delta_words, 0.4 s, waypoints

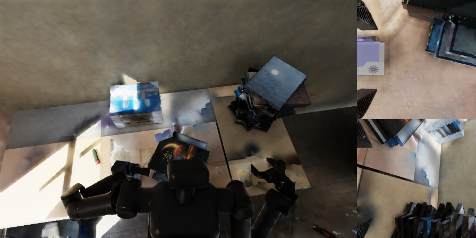R 490 1232 359, -29 59 75, 94 2 35, 103. L -261 1477 313, 9 100 -2, -15 0 -99, 94. Camera 1538, 1 89 46, 100 -1 0

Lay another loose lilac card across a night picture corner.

L right 16 down 21 near 1 cw 1 tipleft 1 close 1
